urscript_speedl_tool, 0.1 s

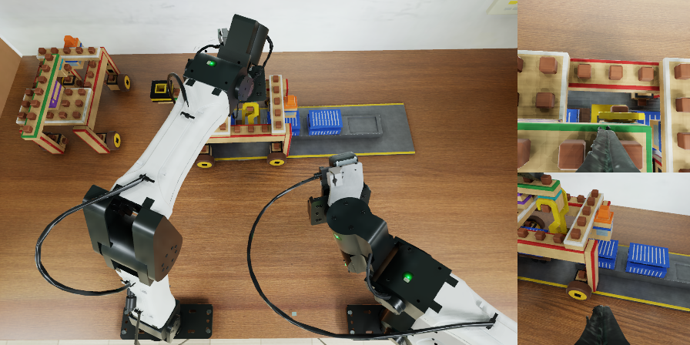R 115 552 211, -19 42 89, 98 -1 21, 0. L -42 570 423, 3 82 58, 100 -7 4, 0. Camera 785, -1 93 36, 100 1 0

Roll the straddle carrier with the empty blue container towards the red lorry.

speedl(in_tool([0.000, 0.000, 0.000, 0.00, 0.00, 0.00]), a=5) # right
rq_move(255) # right
speedl(in_tool([-0.001, -0.003, 0.001, 0.00, 0.00, 0.00]), a=5) # left
rq_move(255) # left
